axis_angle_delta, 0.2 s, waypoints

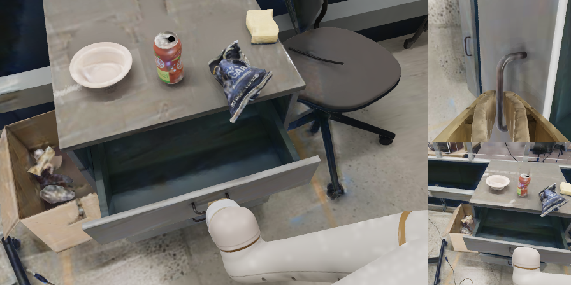R 442 -122 -157, 57 -11 -82, 80 -16 58, 7. Camera 171 29 682, 45 -24 -86, -47 -88 0

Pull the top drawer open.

position: -5.0 1.0 0.0; rotation: 0.72 0.28 0.64 0.2; gripper: 0.0
